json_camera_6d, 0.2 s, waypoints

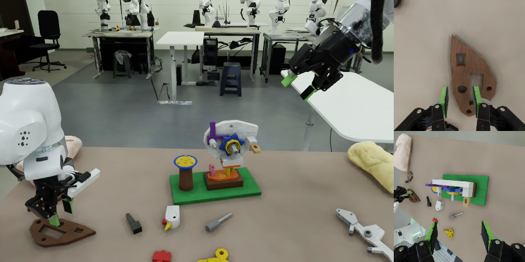R 250 -106 702, -59 65 48, 80 36 48, 71. L -336 209 684, 0 90 45, -36 41 -83, 41. Camera 541, 0 -89 -45
{"right": {"position": [0.250, -0.106, 0.702], "rotation": [-0.143, -0.664, 0.734, 0.795, 0.364, 0.485], "gripper": 0.071}, "left": {"position": [-0.336, 0.209, 0.684], "rotation": [0.932, 0.166, -0.323, -0.363, 0.414, -0.835], "gripper": 0.041}}

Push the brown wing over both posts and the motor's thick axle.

{"right": {"position": [0.250, -0.107, 0.702], "rotation": [-0.145, -0.667, 0.731, 0.796, 0.361, 0.487], "gripper": 0.070}, "left": {"position": [-0.337, 0.222, 0.688], "rotation": [0.931, 0.167, -0.324, -0.364, 0.414, -0.834], "gripper": 0.041}}
